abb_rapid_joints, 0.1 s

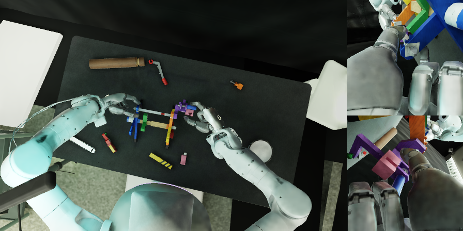R joints 74 -50 -15 96 -52 -29 6, 452 -37 117, 5 89 -46, -98 13 15, 36, tips -52 -74 200, -48 -117 199, -27 -79 96, -7 -82 91, 12 -87 82. L joints 112 -49 -62 85 -14 16 20, 420 175 131, -37 -86 -35, 70 -1 -71, 40, tips -54 70 196, -52 119 196, -26 78 96, -7 82 92, 11 86 82. Camera 381 10 1287, 4 1 -100, 16 -99 0
T_ROB_R: MoveAbsJ [74.2,-49.6,-15.3,95.7,-52.0,-29.4,6.2], vmax, fine, tool0;
T_ROB_R: g_MoveTo 35.7;
T_ROB_R: Set_thumb [-51.5,-73.5,199.6];
T_ROB_R: Set_index [-47.7,-117.4,199.5];
T_ROB_R: Set_middle [-27.1,-78.7,95.9];
T_ROB_R: Set_ring [-6.7,-81.7,91.3];
T_ROB_R: Set_little [12.3,-87.0,82.0];
T_ROB_L: MoveAbsJ [111.5,-48.7,-61.7,84.8,-13.8,15.7,20.4], vmax, fine, tool0;
T_ROB_L: g_MoveTo 39.9;
T_ROB_L: Set_thumb [-53.9,70.0,196.0];
T_ROB_L: Set_index [-52.2,119.5,196.1];
T_ROB_L: Set_middle [-26.4,78.4,96.4];
T_ROB_L: Set_ring [-7.0,81.7,91.7];
T_ROB_L: Set_little [11.3,86.2,82.2];

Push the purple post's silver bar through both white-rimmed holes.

T_ROB_R: MoveAbsJ [73.6,-50.4,-15.4,95.3,-52.0,-29.2,7.3], vmax, fine, tool0;
T_ROB_R: g_MoveTo 38.3;
T_ROB_R: Set_thumb [-51.5,-73.7,199.5];
T_ROB_R: Set_ring [-6.6,-81.6,91.4];
T_ROB_L: MoveAbsJ [111.5,-49.7,-62.2,84.1,-14.9,16.5,21.6], vmax, fine, tool0;
T_ROB_L: g_MoveTo 42.9;
T_ROB_L: Set_index [-51.9,118.6,195.9];
T_ROB_L: Set_middle [-26.3,78.3,96.5];
T_ROB_L: Set_ring [-7.0,81.6,91.8];
